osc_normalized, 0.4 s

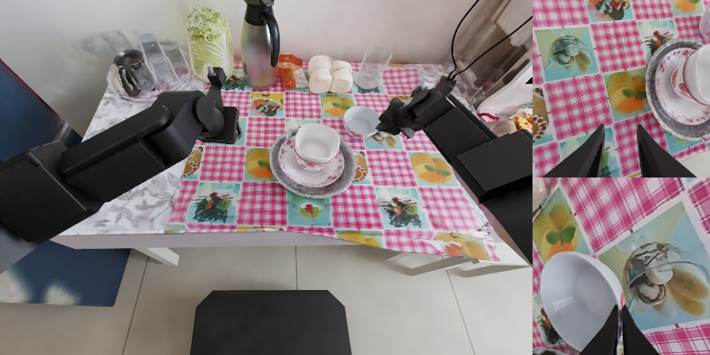R 704 -323 52, 43 23 -88, -46 -78 -42, 4. L 576 99 172, 43 -32 -84, -26 -94 23, 31. Base. Camera 218 25 591, 50 -1 -87, 0 -100 1

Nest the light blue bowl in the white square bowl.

[-0.024, 0.057, 0.060, 0.003, 0.041, 0.017, 1.00, 0.000, 0.000, 0.000, 0.000, 0.000, 0.000, 0.38, 0.000, 0.000, 0.000]
